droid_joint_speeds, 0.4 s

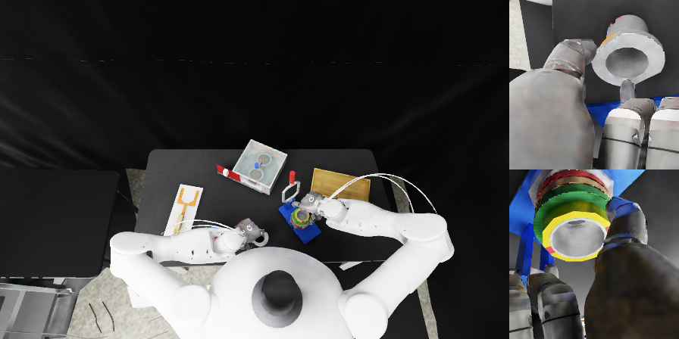R joints 111 -51 -51 107 -104 -5 -8, 388 -160 96, 0 0 -100, -82 -58 0, 81, tips -52 -56 197, -48 -149 197, -18 -80 94, 2 -80 88, 23 -81 82. L joints 77 -55 -20 127 -117 17 -29, 270 62 100, 0 0 -100, 80 -60 0, 44, tips -43 75 196, -42 127 197, -17 77 97, 3 78 91, 24 78 85. Camera 8 50 1295, 45 1 -90, 0 -100 -1

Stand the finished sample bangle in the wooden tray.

[-0.03, 0.02, 0.00, -0.02, 0.00, -0.02, -0.01, 0.27, 0.007, -0.016, 0.001, 0.005, 0.013, 0.001, 0.000, 0.000, 0.000, 0.000, 0.000, 0.000, 0.000, 0.000, 0.000, 0.00, 0.00, 0.00, 0.00, 0.00, 0.00, 0.00, 0.52, 0.000, 0.000, 0.000, 0.000, 0.000, 0.000, 0.000, 0.000, 0.000, 0.000, 0.000, 0.000, 0.000, 0.000, 0.000]
